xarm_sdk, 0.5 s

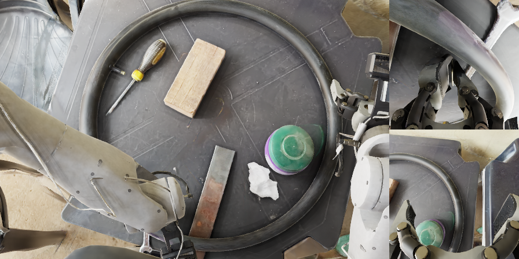R 560 -242 251, 80 13 -59, 16 -99 0, 121. L 242 60 11, 0 0 -100, -57 82 0, 1. Camera 221 -25 1073, 20 6 -98, 31 -95 0
right.set_servo_cartesian([560.0, -242.4, 251.2, -179.8, -54.0, 9.0])
right.set_gripper_position(850)
left.set_servo_cartesian([242.2, 59.6, 11.0, -179.9, 0.0, -145.2])
left.set_gripper_position(9)

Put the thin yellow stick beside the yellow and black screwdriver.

left.set_servo_cartesian([241.6, 60.0, 50.9, -179.9, 0.0, -145.2])
left.set_gripper_position(0)
